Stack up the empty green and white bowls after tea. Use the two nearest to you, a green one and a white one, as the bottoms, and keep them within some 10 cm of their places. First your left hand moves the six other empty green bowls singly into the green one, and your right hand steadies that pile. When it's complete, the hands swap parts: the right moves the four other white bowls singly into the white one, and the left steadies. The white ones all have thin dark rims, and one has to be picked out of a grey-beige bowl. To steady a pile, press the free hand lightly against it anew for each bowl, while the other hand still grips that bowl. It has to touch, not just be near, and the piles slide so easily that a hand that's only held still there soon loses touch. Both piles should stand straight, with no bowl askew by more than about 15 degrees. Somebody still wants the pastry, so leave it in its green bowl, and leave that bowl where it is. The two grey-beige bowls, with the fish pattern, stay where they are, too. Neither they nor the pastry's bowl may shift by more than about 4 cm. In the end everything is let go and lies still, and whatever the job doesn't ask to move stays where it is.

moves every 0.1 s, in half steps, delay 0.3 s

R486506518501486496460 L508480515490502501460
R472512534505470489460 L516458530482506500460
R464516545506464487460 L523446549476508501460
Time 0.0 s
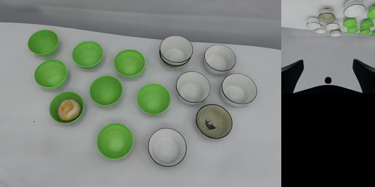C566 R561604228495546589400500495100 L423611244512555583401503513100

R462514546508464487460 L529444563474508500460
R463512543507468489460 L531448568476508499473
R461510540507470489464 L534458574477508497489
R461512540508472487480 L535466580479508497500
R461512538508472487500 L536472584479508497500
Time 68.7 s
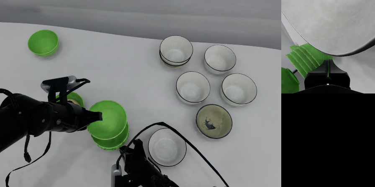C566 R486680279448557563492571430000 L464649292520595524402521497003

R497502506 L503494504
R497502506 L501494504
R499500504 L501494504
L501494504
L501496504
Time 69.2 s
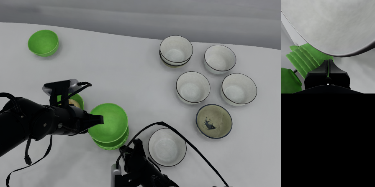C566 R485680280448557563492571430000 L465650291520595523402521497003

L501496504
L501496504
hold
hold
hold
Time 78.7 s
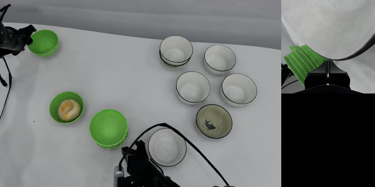C566 R487680279448557563493571430000 L401667368490588547422522441027

L494532497494500501500
L492552499492498501500
L494558501492498501500
L494556501494498499500
L494540499
L494528499
L494516501
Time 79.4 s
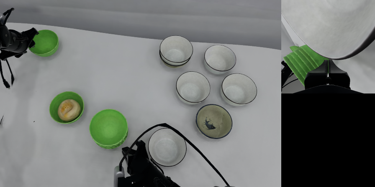C566 R488680278448557563493571430000 L401673369490589545423522440027

L496510501
L496508501498500500473
L496508499498500500473
L494510497498500500486
L493512495
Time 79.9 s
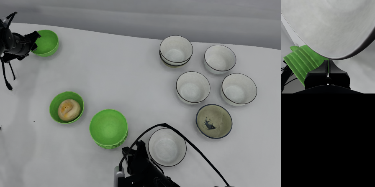C566 R488680278448557563493571430000 L401676369490589544423521440020

L493510495
L495510495
L505494491
L512478486
L531462474494502501497
L550448469494504501497
L553444475
L559442474500506500497
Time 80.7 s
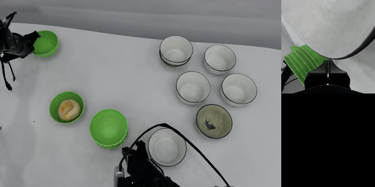C566 R487680278448557563493571430000 L401675367490590543423520440003

L560442470500506500497
L564444463500506500497
L545456476
L547456473502506500497
L550456467502506502497
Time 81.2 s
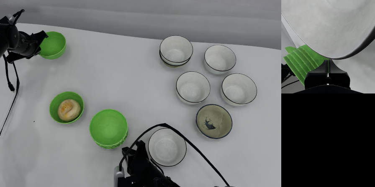C566 R487680278448557563493571430000 L412667361491591540421518442003

L559450460502506502497
L547458473504506501497
L547458473506506499497
L548458465504506499497
L554456452504508499497
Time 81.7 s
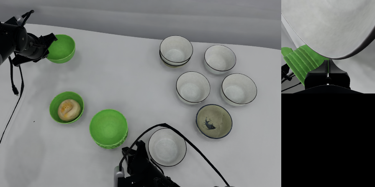C566 R487680278448557563493571430000 L423660353492592539418516445003

L544464468504506499497
L546466466504506499497
L545466458504506501497
L553462444504508501497
L539468462504508499497
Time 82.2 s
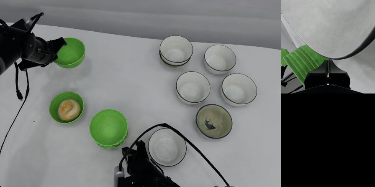C566 R487680278448557563493571430000 L432654345494592539416517448003

L539470462506508499497
L542470454506508499497
L548470439504508499497
L538474456504508499497
R498500502 L537476457506508499497
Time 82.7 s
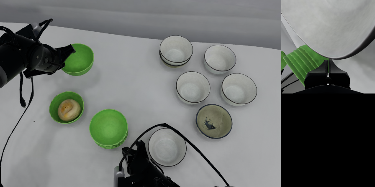C566 R487680278448557563493571430000 L440649335496592540414516453003

R495500507 L537478449506510499497
R493500511 L543476434504510499497
R493500511 L534480453504508499497
R491502511500500502500 L532482451506508499497
R493504511 L531486443506510499497
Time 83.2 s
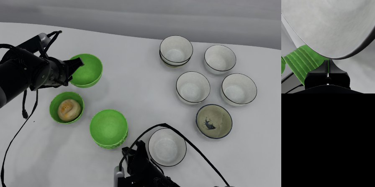C566 R487680278448557563493571430000 L448646323498591541411516458003

R491506511 L537486428506512497497
R493508509 L530488452504510497497
R495510505 L528490450504510497497
R497512505 L529494444506512497497
R497512505 L531496433506514497497
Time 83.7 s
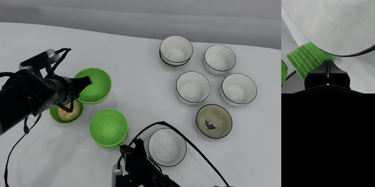C566 R486678280447555564491572431000 L455644311501591542408517464003

R497512505 L527496448506512497497
R497512505 L523502461504510497497
R497510505 L520508469504508497497
R497510505 L516512472504508497497
R497510505 L515510476504508497497
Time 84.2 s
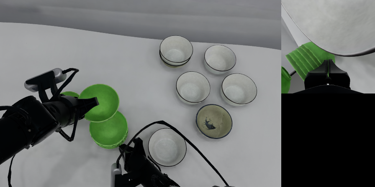C566 R485678280447555564491572431000 L460644299505590543406518472003

R497508506 L514506482504508497497
R497508506 L512504486504506497497
R497508506 L511502488504506497497
R497508506 L511502488
R497508506 L510502486
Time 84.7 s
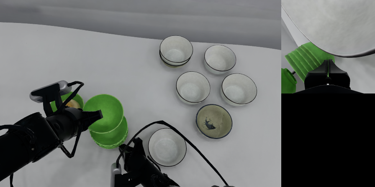C566 R485679280447556564492571431000 L463646293507590543405519476003

R499506506 L509502489502504498497
R501502504 L507500493
L504498497
R501498504 L504496499
L504494501
